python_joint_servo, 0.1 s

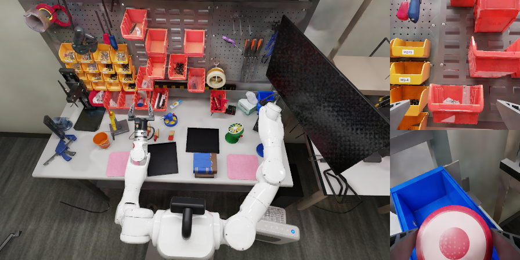R joints 8 -55 1 -34 115 37 -35, 758 -457 190, 74 -30 -60, -46 -88 -13, 66. L joints 75 -64 -89 -100 -24 -3 10, 638 320 278, 91 6 42, 6 -100 1, 79. Camera -113 -34 1198, 54 3 -84, 7 -100 1
right.servo_j([0.144, -0.961, 0.015, -0.595, 2.014, 0.642, -0.603])
right.gripper.move(0.066)
left.servo_j([1.314, -1.118, -1.547, -1.743, -0.422, -0.051, 0.170])
left.gripper.move(0.079)

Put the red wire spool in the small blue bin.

right.servo_j([0.153, -1.021, 0.005, -0.458, 2.005, 0.711, -0.529])
right.gripper.move(0.025)
